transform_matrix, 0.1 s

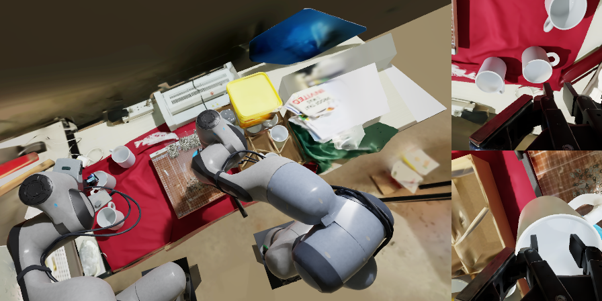R 400 -90 196, -1 -4 -100, 17 98 -4, 42. L 386 384 310, 24 13 -96, -42 91 1, 20. Camera 61 -20 1200, 33 -11 -94, -31 -95 0
right matrix: -0.985 0.172 -0.012 0.400 0.173 0.984 -0.039 -0.090 0.005 -0.040 -0.999 0.196; gripper: 0.042
left matrix: -0.875 -0.418 0.244 0.386 -0.399 0.908 0.126 0.384 -0.275 0.013 -0.961 0.310; gripper: 0.020

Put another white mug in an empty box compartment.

right matrix: -0.898 0.439 -0.001 0.388 0.439 0.898 -0.003 -0.169 -0.001 -0.004 -1.000 0.212; gripper: 0.082
left matrix: -0.936 -0.313 0.159 0.481 -0.309 0.950 0.053 0.354 -0.168 0.000 -0.986 0.282
